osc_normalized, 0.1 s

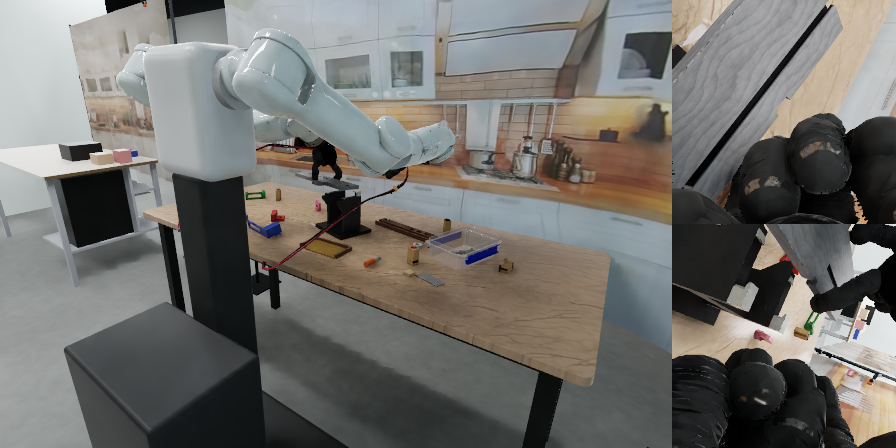R 525 -98 246, -58 81 -6, -69 -46 56, 70, tips -34 -109 196, -31 -196 195, 6 -121 123, 17 -127 123, 27 -118 106. L 472 55 196, 1 38 -92, 95 -29 -11, 69, tips -29 98 199, -28 181 202, 3 115 136, 20 117 137, 33 114 113. Camera -528 -766 485, 75 57 -34, 60 -80 0

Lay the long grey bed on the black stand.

[-0.001, -0.004, -0.009, -0.012, 0.000, 0.002, -0.47, 0.000, 0.000, 0.000, 0.000, 0.000, 0.000, 0.000, 0.000, 0.000, 0.000, 0.000, 0.000, 0.000, 0.000, 0.000, -0.003, -0.044, -0.004, -0.004, 0.008, -0.015, 0.45, 0.000, 0.000, 0.000, 0.000, 0.000, 0.000, 0.000, 0.000, 0.000, 0.000, 0.000, 0.000, 0.000, 0.000, 0.000]
